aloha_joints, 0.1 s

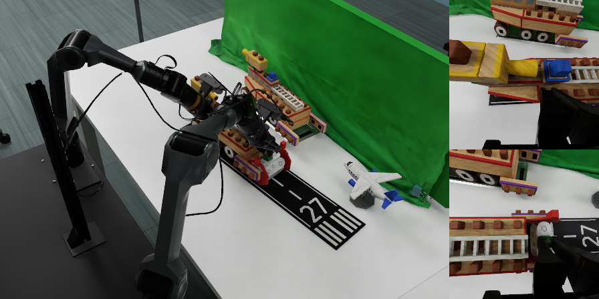R joints 33 119 -97 -17 50 32, 450 -68 97, 45 2 -89, 14 -99 5, 20. L joints -38 102 -69 38 39 -69, 393 107 108, 59 3 -81, 11 -99 4, 14. Camera -192 -832 994, 41 62 -67, 84 -55 0
[-0.658, 1.778, -1.207, 0.663, 0.675, -1.197, 0.14, 0.571, 2.085, -1.693, -0.304, 0.867, 0.553, 0.20]

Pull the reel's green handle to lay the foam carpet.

[-0.626, 1.753, -1.176, 0.660, 0.699, -1.170, 0.00, 0.456, 2.032, -1.598, -0.277, 0.824, 0.426, 0.00]
